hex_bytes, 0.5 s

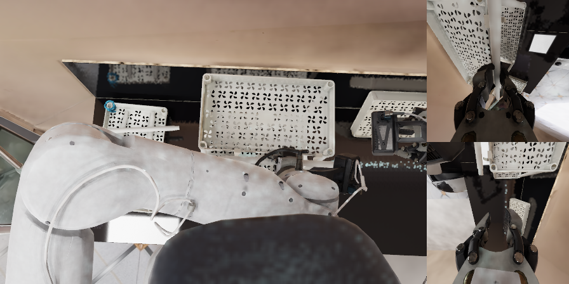R 342 709 146, -28 96 2, 5 0 100, 30. L 136 770 117, 2 90 44, -5 44 -90, 10. Camera 1064, 0 98 20, 100 0 0

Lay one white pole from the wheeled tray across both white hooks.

800800800800800800BF37E08599608DB801809FFF
